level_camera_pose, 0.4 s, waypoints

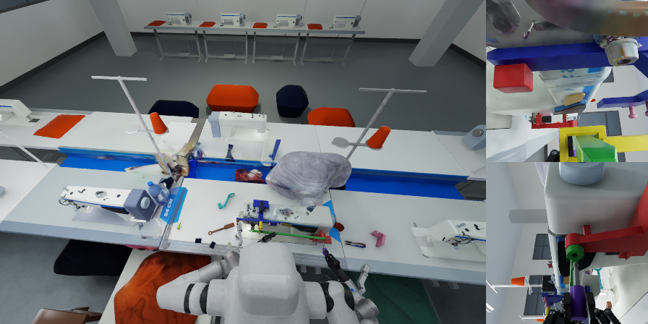R 424 1034 239, -41 -1 91, 1 100 1, 17. L 160 1029 332, 85 1 52, 1 -100 -1, 10. Camera 1210, 0 77 64, 100 1 0
R606758310459499591501600501017 L540757333585501552501400499010

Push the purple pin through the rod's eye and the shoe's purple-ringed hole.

R606758311460499592501600501003 L540757333585501552501400499000
